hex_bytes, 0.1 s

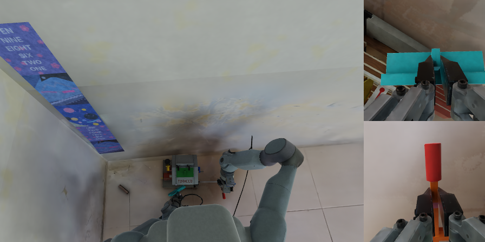R 244 1490 208, 1 94 -34, -100 0 -2, 8. L -35 1520 196, 8 86 51, -83 34 -45, 8. Camera 1572, -1 91 41, 100 1 0

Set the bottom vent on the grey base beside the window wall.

8027FC801800800800FFF81B7CD81B7E17F48DFFFF
